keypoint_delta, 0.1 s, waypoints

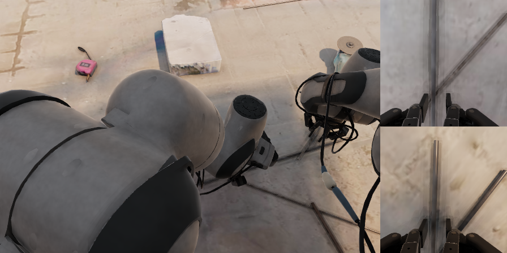R 420 827 472, -1 100 -5, 79 -2 -61, 31. L 118 817 329, 0 100 -2, 32 -2 -95, 30. Camera 848, 0 85 52, 100 0 0

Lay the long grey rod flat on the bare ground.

R501502502499499501491501505 L503504505500501499499499508
